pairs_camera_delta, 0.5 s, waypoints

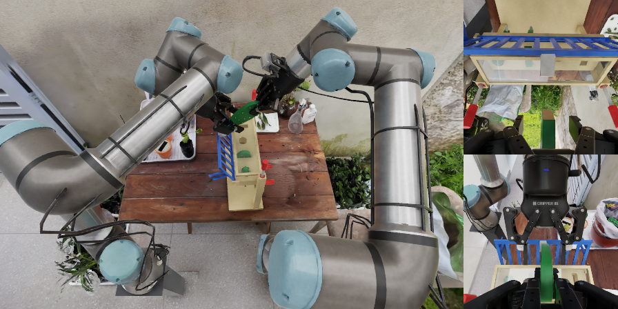R 67 -134 772, -54 47 69, -6 -85 53, 16. L 24 -104 816, 76 29 58, -7 -85 52, 64. Camera 1036, 0 -52 -85

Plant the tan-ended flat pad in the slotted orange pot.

R: position x=+23 y=-96 z=-4 rotation rx=+1.3 ry=+2.8 rz=-10.1 grip=-1 | L: position x=-34 y=-8 z=-19 rotation rx=-0.5 ry=-4.2 rz=+2.6 grip=-1
